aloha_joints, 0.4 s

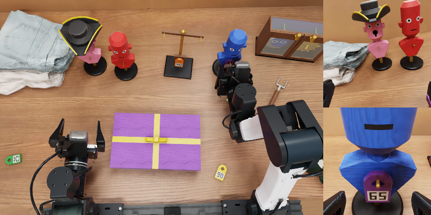R joints 8 115 32 67 8 3, 450 -208 81, 96 -1 -26, -1 -100 0, 63. L joints 2 2 1 -6 3 11, 243 249 176, 99 -1 -12, -3 -98 -18, 91. Camera 34 33 899, 33 -1 -94, -2 -100 0
[0.038, 0.029, 0.013, -0.101, 0.045, 0.195, 1.00, 0.148, 2.000, 0.555, 1.174, 0.139, 0.050, 0.69]

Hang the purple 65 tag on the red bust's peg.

[0.038, 0.029, 0.013, -0.101, 0.045, 0.195, 1.00, 0.140, 2.040, 0.596, 1.191, 0.125, 0.043, 0.69]
